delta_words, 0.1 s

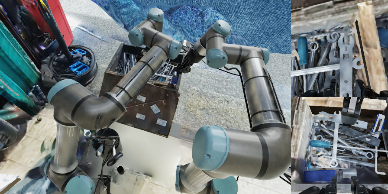R 188 731 643, -38 92 10, 26 0 97, 26. L 34 764 701, -3 100 -5, -89 0 45, 35. Camera 1059, 0 84 54, 100 1 0

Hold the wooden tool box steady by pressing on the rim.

R right 2 down 4 close 1 L down 6 away 1 tipaway 0 close 1
